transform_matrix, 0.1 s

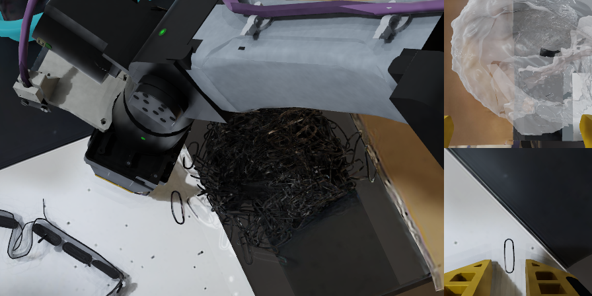R 308 -70 19, 20 20 -96, 72 -70 0, 21. L 275 347 309, 50 0 -87, 1 -100 0, 93. Camera -61 -3 889, 36 -15 -92, -38 -92 0
right matrix: 0.670 0.715 0.200 0.308 0.686 -0.699 0.204 -0.070 0.286 0.001 -0.958 0.019; gripper: 0.021
left matrix: 0.866 0.007 0.499 0.275 0.008 -1.000 0.000 0.347 0.499 0.004 -0.866 0.309; gripper: 0.093

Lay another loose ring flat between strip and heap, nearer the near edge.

right matrix: 0.680 0.705 0.200 0.308 0.676 -0.709 0.200 -0.071 0.283 -0.001 -0.959 0.041; gripper: 0.022
left matrix: 0.866 0.006 0.500 0.275 0.008 -1.000 -0.001 0.347 0.500 0.004 -0.866 0.309
